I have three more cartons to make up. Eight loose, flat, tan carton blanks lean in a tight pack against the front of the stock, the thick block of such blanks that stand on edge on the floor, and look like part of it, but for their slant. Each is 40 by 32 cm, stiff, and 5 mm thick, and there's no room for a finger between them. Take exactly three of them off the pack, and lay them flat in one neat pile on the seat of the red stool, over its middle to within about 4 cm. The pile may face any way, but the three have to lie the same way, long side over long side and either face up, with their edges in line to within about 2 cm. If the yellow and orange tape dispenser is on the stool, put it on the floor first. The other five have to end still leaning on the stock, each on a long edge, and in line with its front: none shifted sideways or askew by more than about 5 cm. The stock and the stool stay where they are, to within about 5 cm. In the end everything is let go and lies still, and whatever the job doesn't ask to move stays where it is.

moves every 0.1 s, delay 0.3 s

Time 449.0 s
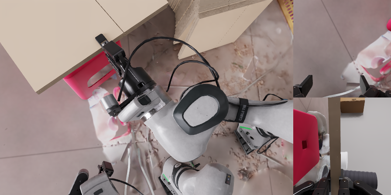C580 R483607296441513580491401509017e637575232 L476658191474596505540506591088e603565151

R487481487502494504490
R489478486501494504490
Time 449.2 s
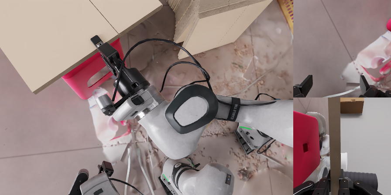C580 R481609297441512580491401508017e634578232 L476659191474596505540506591088e603565151

R490477486501494503490
R491478486501494503490
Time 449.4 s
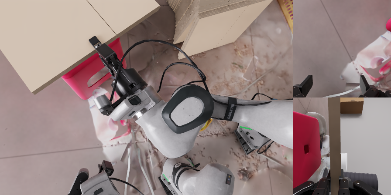C580 R480610297440511579492401508017e633578232 L476659192474596505540506591088e603565151

R491478486501495503490
R492479486501495503490
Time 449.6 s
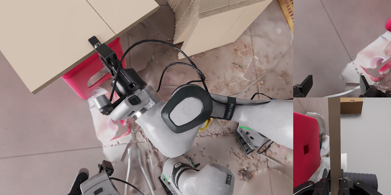C580 R480610297440511579492401508017e633578232 L476659192474596505540506591088e603565151

R493481488501496502490
R496487491500497501490
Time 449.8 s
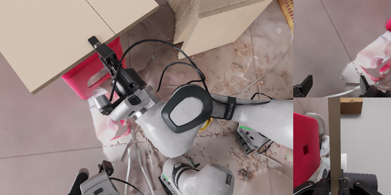C580 R479609296439510579493401507017e633578232 L476659192474596505540506591088e603565151

R499493494
R502498497
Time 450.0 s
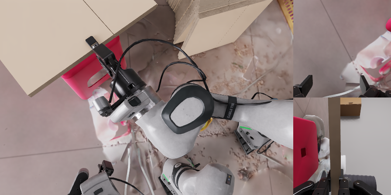C580 R478606295437509577494400507017e633578232 L476659192474596505540506591088e603565151

R503500499
R504501500
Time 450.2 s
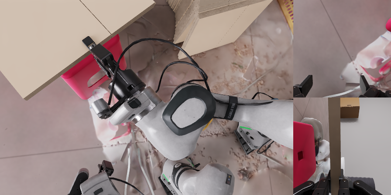C580 R477604293436509577495400507017e633578232 L476659192474596505540506591088e603565151

R504501501
R504501501
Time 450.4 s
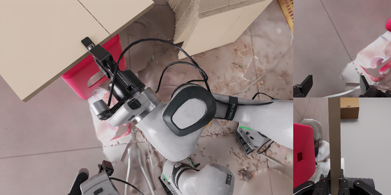C580 R477604293436509576495400507017e633578232 L476659192474596505540506591088e603565151

R504501501
R503501500
R503502500
R503502499
R502502499
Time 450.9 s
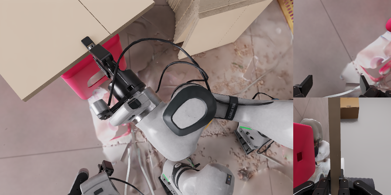C580 R477604293436509576495400507017e633578232 L476658192474596505540506591088e603566151

hold
hold
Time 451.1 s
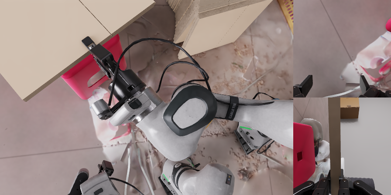C580 R477604293436509576494400507017e634578232 L476658192474596505540506591088e603566151

hold
hold
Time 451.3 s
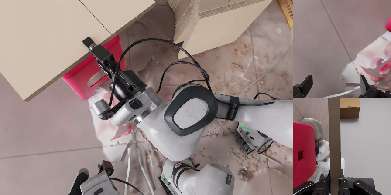C580 R478604293436509576494400507017e634578232 L476658192474596505540506591088e603566151

hold
R500507501
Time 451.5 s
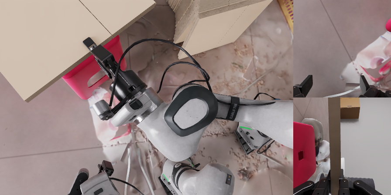C580 R478605293436509576494400507017e634578232 L476658192474596505540506591088e603566151

R500515501
R500529501
R499541500
R497546500
R495547501501500503490
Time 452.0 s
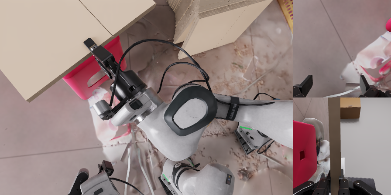C580 R478607293436511576492401507017e634578231 L476658192474596505540506591088e603566151

R494541502502500504490
R494534502502501504490
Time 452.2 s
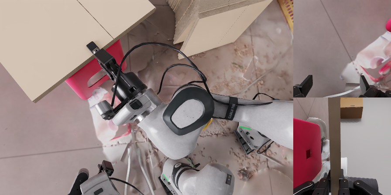C580 R479614293436512576491401508017e633578231 L476658192474596505540506591088e603566151

R495526502502501505490
R495520502502501505490
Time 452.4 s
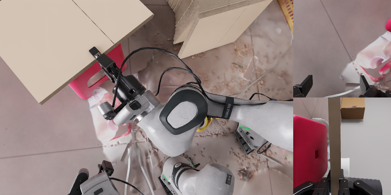C580 R479622293436513576490401508017e632580231 L476658192474596505540506591088e603566151

R495517502502501505490
R495515503502501504490
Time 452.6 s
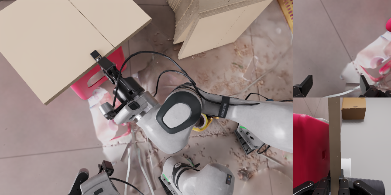C580 R479627293436513576490401509017e631581231 L476658192474596505540506591088e603566151

R495516503502501504490
R495519503502501503490
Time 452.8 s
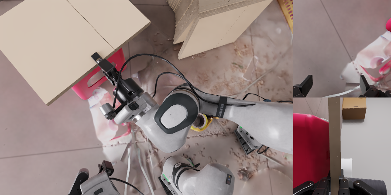C580 R479630293436512576491401508017e630582231 L476658192474596505540506591088e603566151

R495520503502501503514
R496521502502501502513
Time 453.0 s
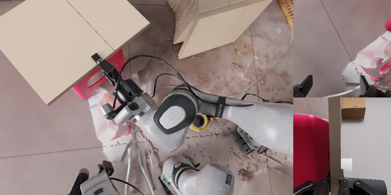C580 R479630293436512576492401508017e630582230 L476659192474596505540506591088e603566151

R496522502501501502536
R496522503500501503527
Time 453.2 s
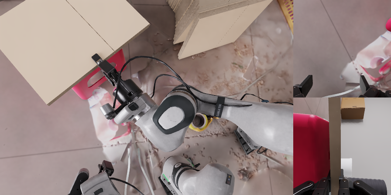C580 R479632293436511576492401508017e629583230 L476659192474596505540506591088e603566151

R496521503500501503537
R496520502500500503527
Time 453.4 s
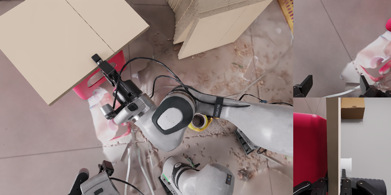C580 R479633293436511576492401507032e629583230 L476659192474596505540506591088e603566151

R496517501500500503519
R496515500500500503509
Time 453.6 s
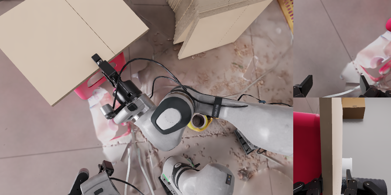C580 R479635293436511576492401507052e628584230 L476659192474596505540506591088e603566151

R502513494
R508514487
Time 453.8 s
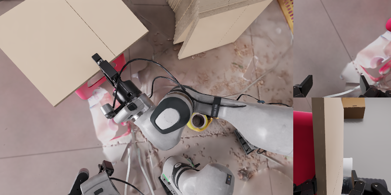C580 R479636293436510576492401507070e628584230 L476659192474596505540506591088e603566151

R518515478
R527515470
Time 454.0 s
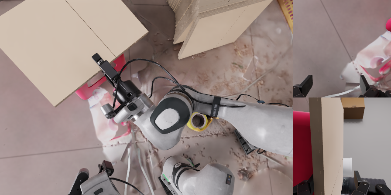C580 R478635293436510576493400506071e628584230 L476659192474596505540506591088e603566151

R529513471
R529511475
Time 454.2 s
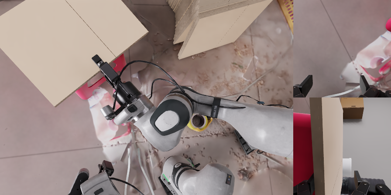C580 R479636291436509576493400506071e628583229 L476659192474596505540506591088e603566151

R522511485
R516511494
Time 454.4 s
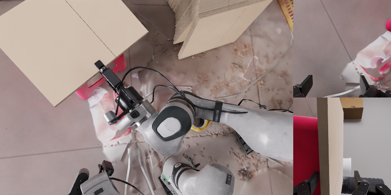C580 R482636286436508576493400505071e630581227 L476659192474596505540506591088e603566151

R510512499
R506512501
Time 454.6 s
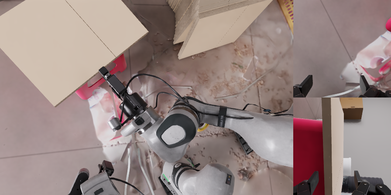C580 R485636282436508576493400505071e632579226 L476659192474596505540506591088e603566151

R504512500
R503512500
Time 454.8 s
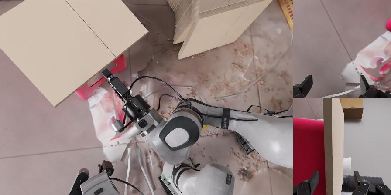C580 R486636282436509576493400506071e634578225 L476659192474596505540506591088e603566151

R503511500
R501508499
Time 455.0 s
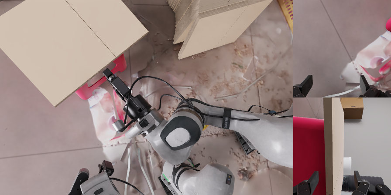C580 R487636282436509576493400506071e634578225 L476659192474596505540506591088e603566151

R499504499
R498501499
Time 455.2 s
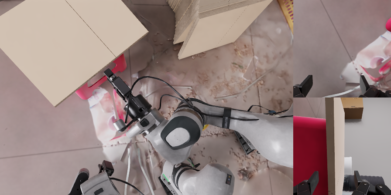C580 R487638282436509576494400506071e634578225 L476659192474596505540506591088e603566151

R498500501
R498500502
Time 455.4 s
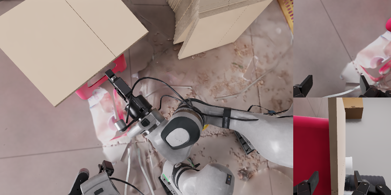C580 R488639282436509576495400507071e634578225 L476659192474596505540506591088e603566151

R498500501
R498499500
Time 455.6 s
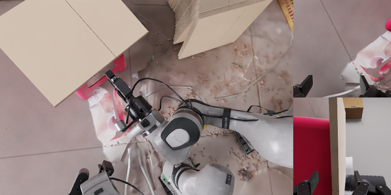C580 R488639281436509576495400507071e634578225 L476659192474596505540506591088e603566151

R498499499
R498499499
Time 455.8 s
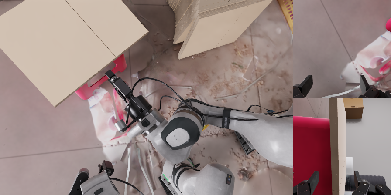C580 R488639282436509577495400507071e634578226 L476659192474596505540506591088e603566151

R498499500
R498499500
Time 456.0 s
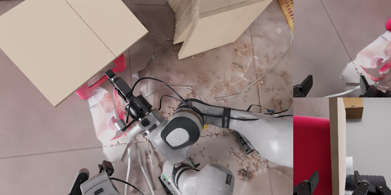C580 R488639282436509576495400507071e634578226 L476659192474596505540506591088e603566151

hold
hold
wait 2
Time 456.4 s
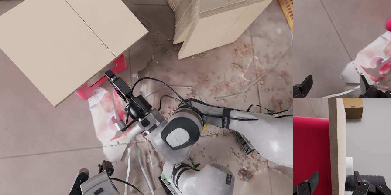C580 R488639282436509576495400507071e634578226 L476659192474596505540506591088e603566151

hold
hold
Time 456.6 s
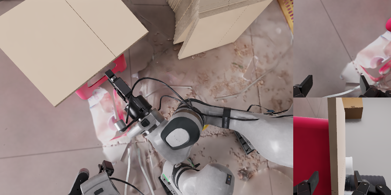C580 R488639282436509576495400507071e634578226 L476659192474596505540506591088e603566151

hold
hold
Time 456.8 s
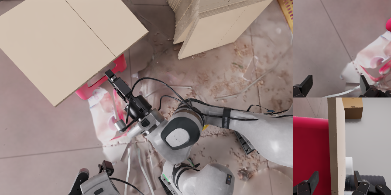C580 R488639282436509576495400507071e634578226 L476659192474596505540506591088e603566151

hold
hold
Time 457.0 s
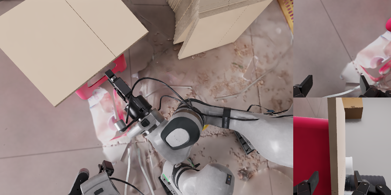C580 R488639282436509576495400507071e634578226 L476659192474596505540506591088e603566151

hold
hold
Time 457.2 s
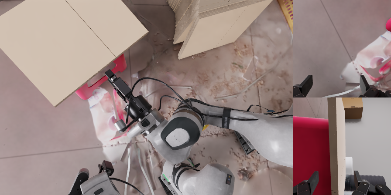C580 R488639282436509576495400507071e634578226 L476659192474596505540506591088e603566151

hold
hold
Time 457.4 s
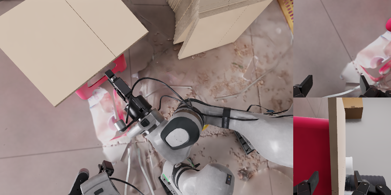C580 R487639282436509576495400507071e634578226 L476659192474596505540506591088e603566151

hold
hold
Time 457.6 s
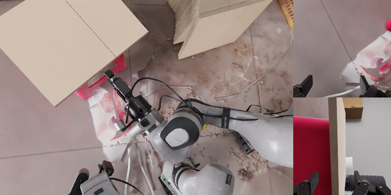C580 R487639282436509576495400507071e634578226 L476659192474596505540506591088e603566151

done
